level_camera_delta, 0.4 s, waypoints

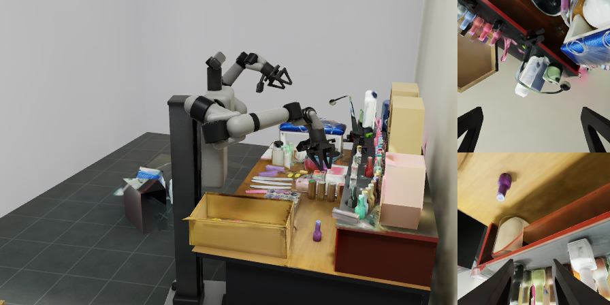R 339 646 1623, 22 90 -38, 84 2 54, 35. L 260 481 2212, 79 61 -7, -24 41 88, 90. Base. Camera 890, 0 34 94, 100 0 0

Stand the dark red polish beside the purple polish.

R527466542504469505501 L500500500500500500499
